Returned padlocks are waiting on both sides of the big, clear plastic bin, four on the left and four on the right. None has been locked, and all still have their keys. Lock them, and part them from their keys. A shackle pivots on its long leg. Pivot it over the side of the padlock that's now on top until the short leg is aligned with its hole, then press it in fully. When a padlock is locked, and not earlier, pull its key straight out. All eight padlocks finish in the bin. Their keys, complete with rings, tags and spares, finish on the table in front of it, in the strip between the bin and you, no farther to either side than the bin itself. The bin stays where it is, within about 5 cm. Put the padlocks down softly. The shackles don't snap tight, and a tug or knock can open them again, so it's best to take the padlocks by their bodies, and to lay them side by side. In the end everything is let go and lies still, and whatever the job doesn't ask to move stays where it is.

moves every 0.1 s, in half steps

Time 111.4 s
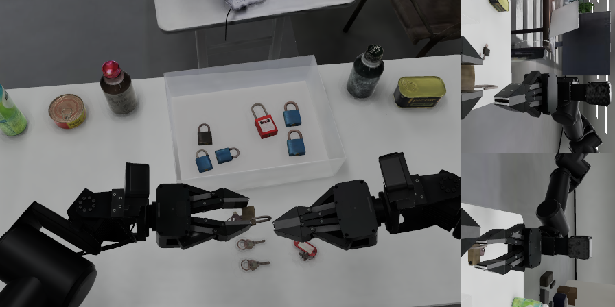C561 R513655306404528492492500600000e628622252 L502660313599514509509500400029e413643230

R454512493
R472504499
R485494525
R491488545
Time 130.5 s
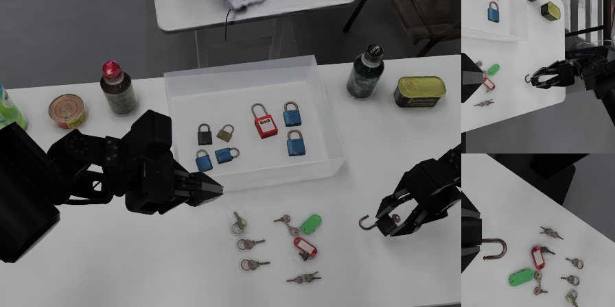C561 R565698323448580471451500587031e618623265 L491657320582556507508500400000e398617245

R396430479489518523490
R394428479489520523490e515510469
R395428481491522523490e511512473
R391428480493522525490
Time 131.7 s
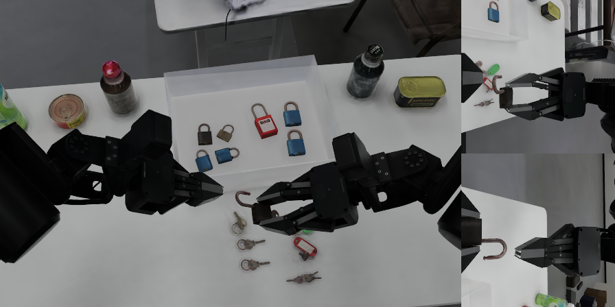C561 R508662314411545492492500600031e618631256 L491657320582556507508500400000e398617245

R492492497e492510495
R498496500
R500496500
R500494502
R500496502
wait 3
L522520502
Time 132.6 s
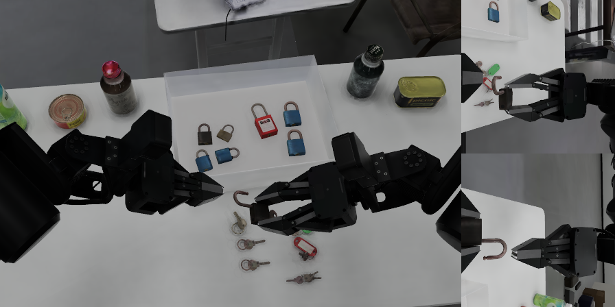C561 R507661314411544492492500600031e618632256 L491657320582556507508500400000e398617245

L546538507498500498500
L548520501
L538492502
L534464504
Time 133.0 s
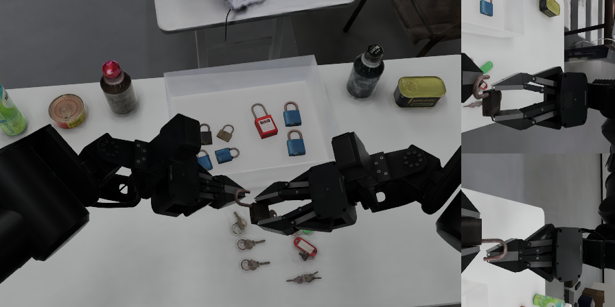C561 R507661314410544492492500600031e617632256 L500660321583556506508498400000e403621249

L534450504
L526458485
L516474463
L503496452
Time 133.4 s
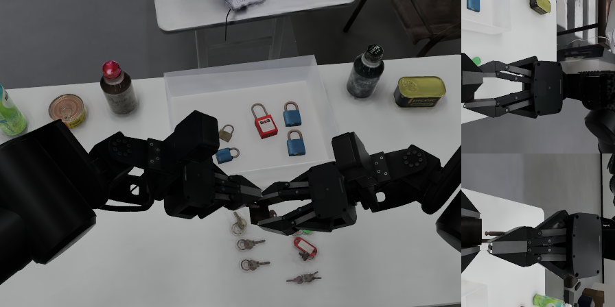C561 R507661314410544492491500600031e617632256 L505653316583555506508499400000e403619249

L495508451
L491514469
L491512487
L492506497
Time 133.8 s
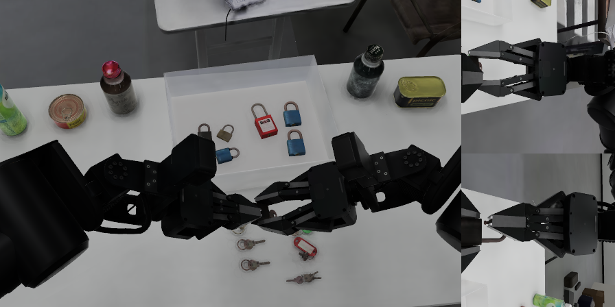C561 R507661314410544492492500600031e617632256 L504655311583555506508499400000e400619245

L490502499
L473486505
L459472508
L460488516
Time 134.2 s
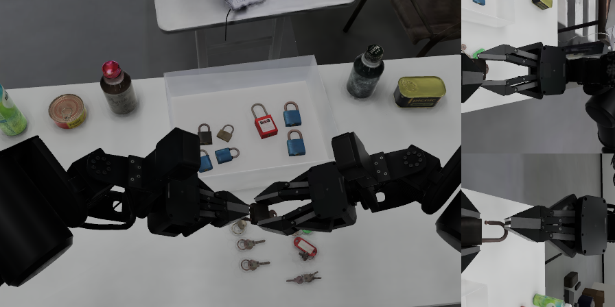C561 R507661314410544492492500600031e617632256 L499652311583555506508499400000e398617244

L472512517
L495524512e508516499
L512526503
L518516500
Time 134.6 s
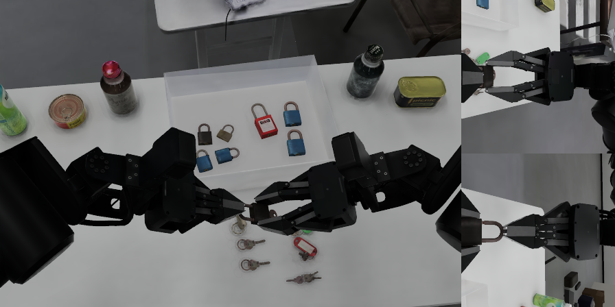C561 R507661314410544492492500600031e617632256 L499655313583555506508499400000e399619244

L512514501
L506510501
R496496498 L502508498
R496494496 L492502497
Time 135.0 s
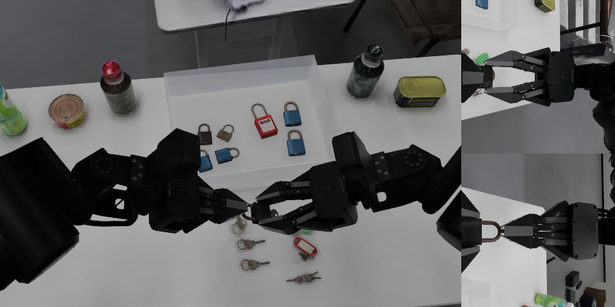C561 R508662314411544493492501600031e618632256 L500656313583555507508500400000e399620244

R496494496 L482500496
R496496498 L466508496
L456516495
R504504502 L468514501
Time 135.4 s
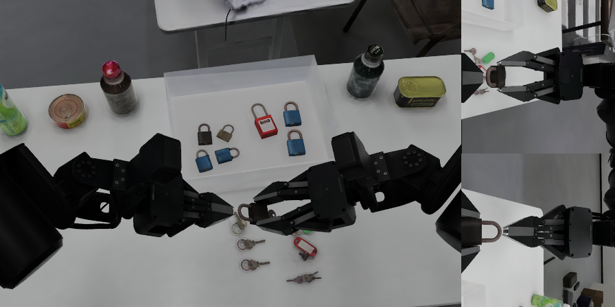C561 R507660314410543492491500600031e617632256 L495657312583555506507499400000e397618241

R504504502 L488508503
R502504502
R502504500
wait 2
R498502500499500510490 L494502499501500488514
R496500500500500520490 L490504499505500474508
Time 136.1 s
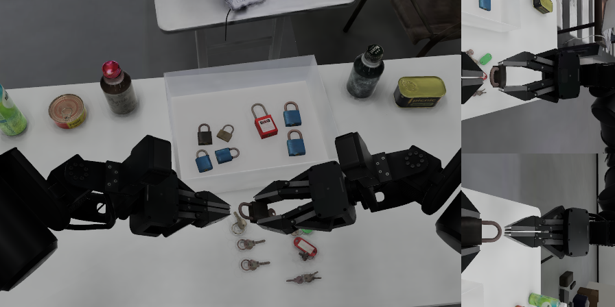C561 R507660314408539492491499600031e617633255 L493657313587549507507501400005e397619239

R492502497497500530490 L486518499502498466515
R490500497494500536490 L490520497500498460510
R488504497494500540490 L502536498501498454523
R488502499494500542490 L514550500501498450518
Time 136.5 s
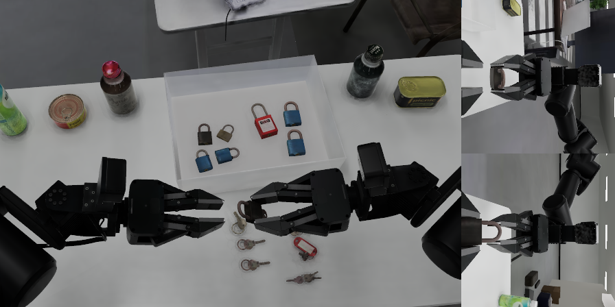C561 R505659314401513491491499600031e611640250 L493660313598519508508502400026e402629235

R488504499494502542490 L520556500499498452511
R490502499493502544490 L522550502499498454500
R490502499494500540490 L520536504501498456500
R490502501494502534490 L518524504501498458500
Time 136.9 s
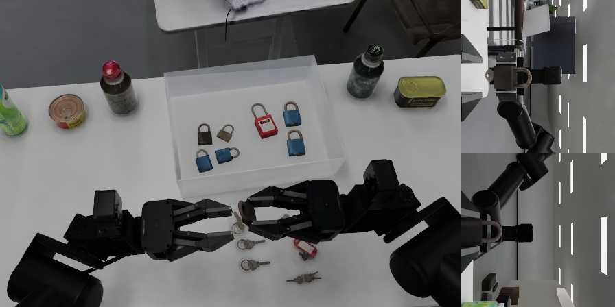C561 R503659313401487491490499600031e600648247 L496668313599489507508501400032e417643235

R492498503495502524490 L515510506499498470500
R494500501498502516490 L515502506500498482500
R498498502499502510490 L521492506501500492500
L534490506
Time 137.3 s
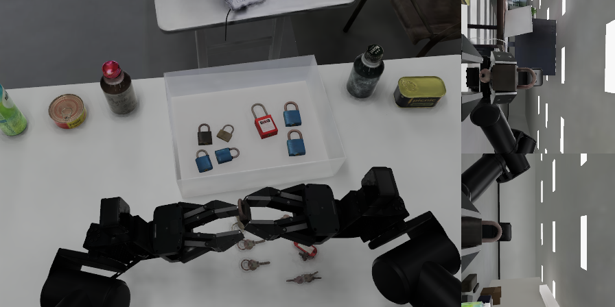C561 R502659313404474492492500600031e593651246 L500669313596474508508500400032e428649237

L532490503500500500494
L526490501500500500494
L514494501500500500474
L506498501500500500477e508504497
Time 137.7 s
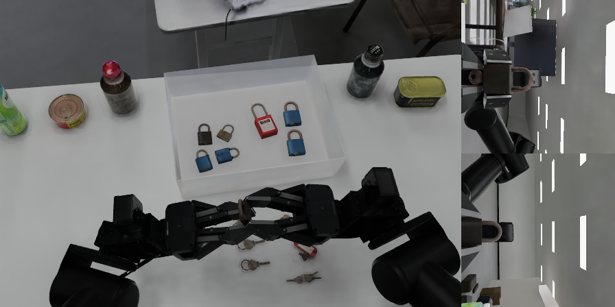C561 R502659313404473492492500600031e593651246 L504667314596474508509500400017e429649237

L502500500500500500488
L502500498500500498490
L502502498500502500490
L504504498500502500490
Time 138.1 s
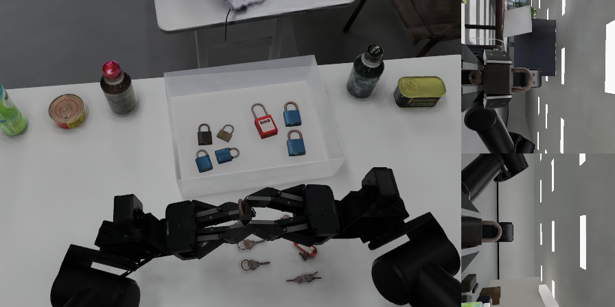C561 R502659313404473492492500600031e593651246 L504667314596474508509500400016e430650237

L508518499
L510532499
L512540501
L512540503
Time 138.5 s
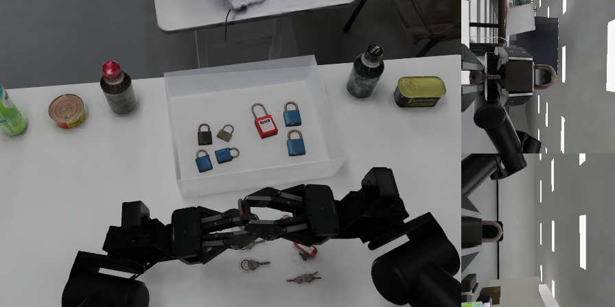C561 R502659313404473492492500600031e593650246 L506674313596474507508500400016e435651239

R505506513499504490490 L506532505
R507514525498508482490 L498524504500498502490
R521528550492518461490 L486532497497496524490
R528540573486528446490 L479544488497496544490
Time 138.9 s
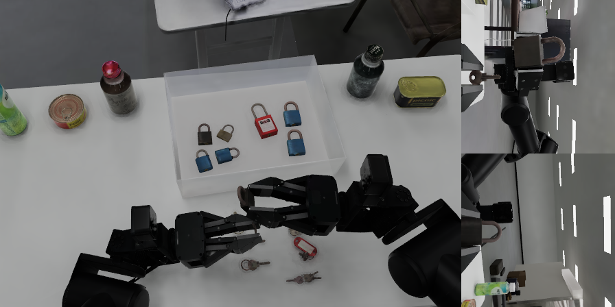C561 R504665322400494505505507600031e600647248 L506681313598486510510500400016e433649239

R538542580482534440490 L469546471495498566490
R535542584477538437490 L472542463491498580490
R535538586472538441490 L466530456493500584490
R535532590470540444490 L470526461493500584490
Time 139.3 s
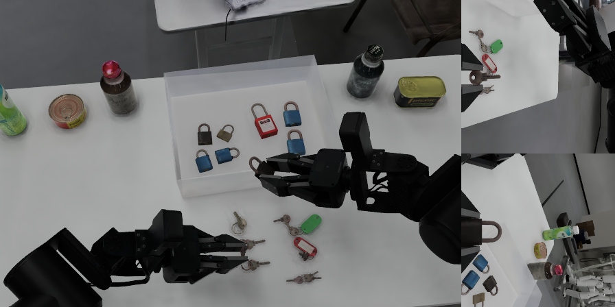C561 R511675338411537527535518592031e609640253 L501691307592536512513498401016e409638233

R532532592468542446490 L476522465492500578490
R512504556483522472490 L486504480497500546490
R512506560481524472490 L488506485497500548490
R528548575466540458490 L488538483494498558490
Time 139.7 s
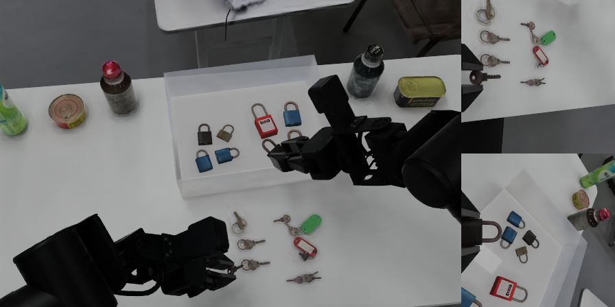C561 R519685354441572535566519572031e598636268 L495699301561578508516498401016e405631238

R511538586466540462490 L514534485496500552490
R486558571476526477490 L535552494497500528490
R470578559489514491490 L554562504501502506490e560542519
R468596537494506495490 L540564504e548538503
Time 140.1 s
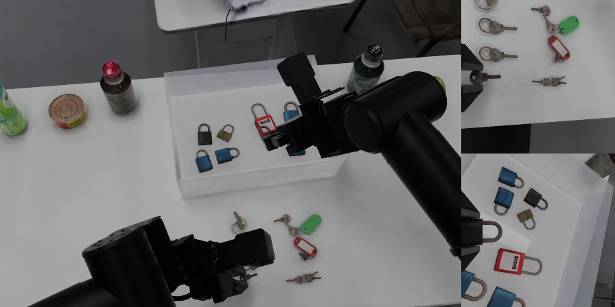C561 R517697367458584533580518557031e578631281 L500708300546588508516501401016e414635246

R467594527 L537554496
R476574516 L520534500
R485554508 L510518501
R493530509 L504506502
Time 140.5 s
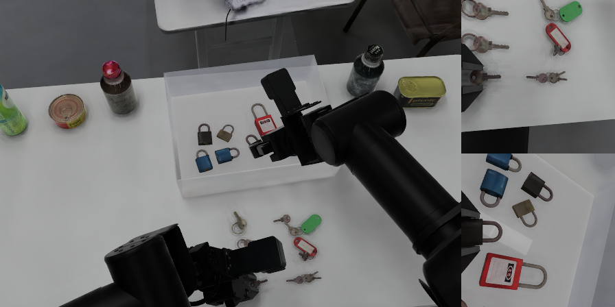C561 R511713371458585533580518557031e564627284 L505716299546588507515500401016e419639246

R498514504e472476513
R502504504
R510502503
R504502500
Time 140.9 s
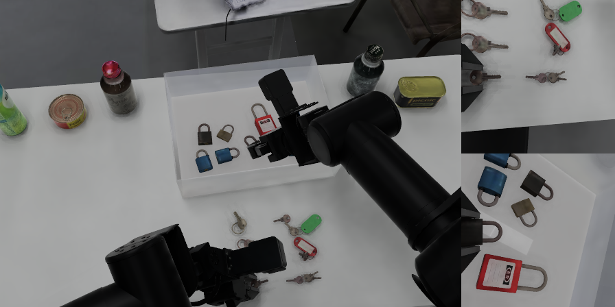C561 R510714372458585533581518557031e561624286 L506716299546588507515500401016e420639247

hold
hold
hold
hold
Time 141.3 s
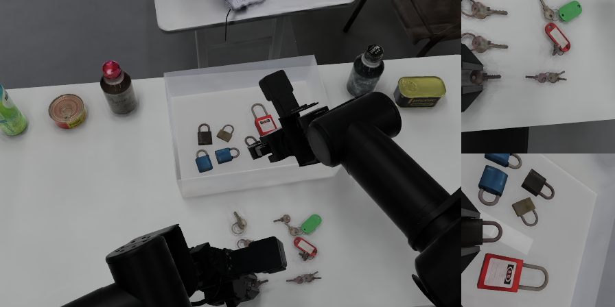C561 R511714372459585533581518557031e561624286 L506716299546588507516500401016e420639246

R500498500500500498514 L500500502500500500516
R500498500500500498509 L500500502500500500516
R504488498500500500505 L498486500500500500512
R509478495 L496474500
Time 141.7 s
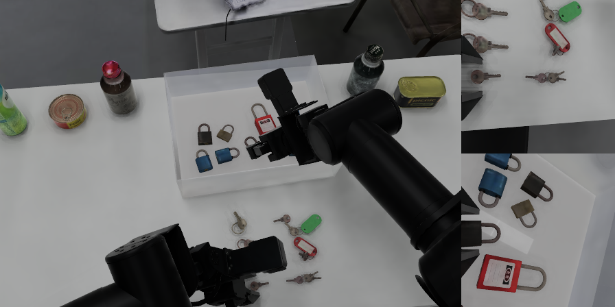C561 R511712372459585533581517557039e564625285 L505714299546588507516500401030e419638247

R522450486 L485446504
R531426477 L473424509500502498500
R541406472 L447412526503504494500
R544398466e586502485 L422414536503504492500
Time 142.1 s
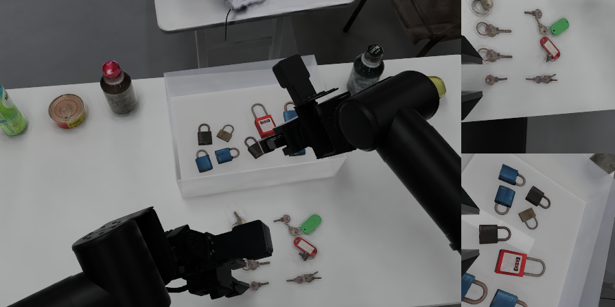C561 R516699367459586532581517556039e577629282 L500702300549587506514499401030e413633247

R535420478e563494493 L403416546503504492500
R529450489 L399416545503504492500
R511478491 L398420547505502492500
R506494497 L403424544503502492500
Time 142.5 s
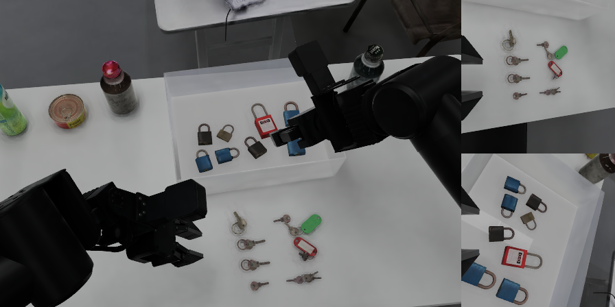C561 R521687364459585533581517557039e586629281 L479683309556583504509499400030e399620242

R504502496 L426446532503502494500
R504502498 L451464525
R504502498e510490505 L479484508
Re510490505 L491492505
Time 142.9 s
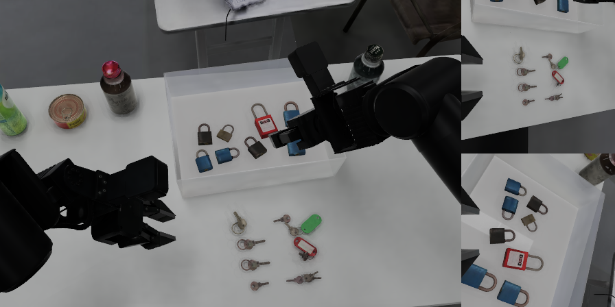C561 R521687364458585532580518557039e587628281 L471677313557582505509500400030e395615240

R508502503
hold
R496500498
hold
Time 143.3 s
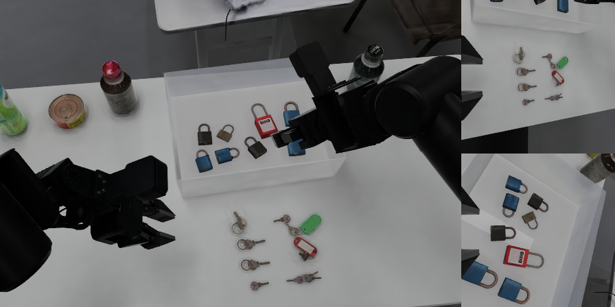C561 R521687364459585533581517557039e587628282 L471677313557582505509500400030e395615240

hold
hold
hold
hold
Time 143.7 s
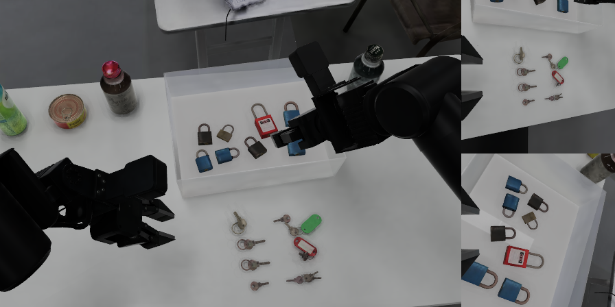C561 R521687364459585533581517557039e587628282 L471677313557582505509500400030e395615240

hold
hold
hold
hold
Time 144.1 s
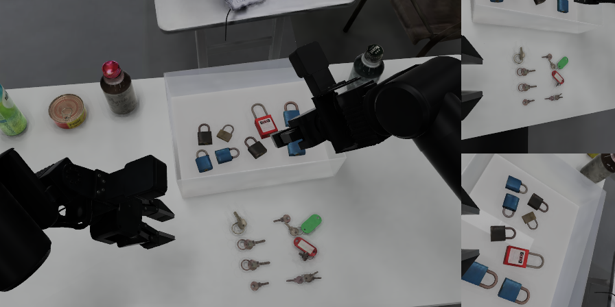C561 R521687364459585533581517557039e587628282 L471677313557582505509500400030e395615240

hold
hold
hold
hold
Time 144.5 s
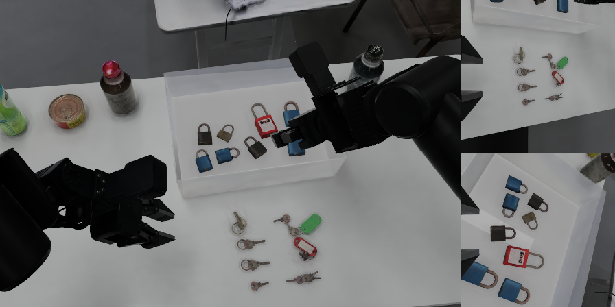C561 R521687364459585533581517557039e587628282 L471677313557582505509500400030e395615240

hold
hold
hold
hold
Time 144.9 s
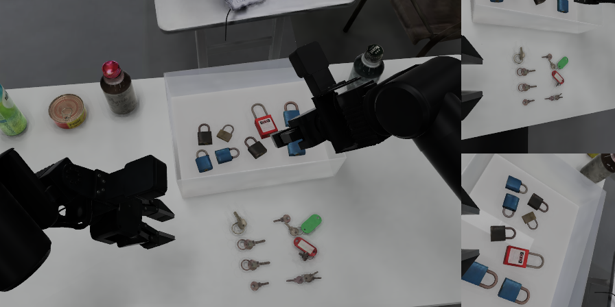C561 R521687364459585533581517557039e587628282 L471677313557582505509500400030e395615240

done
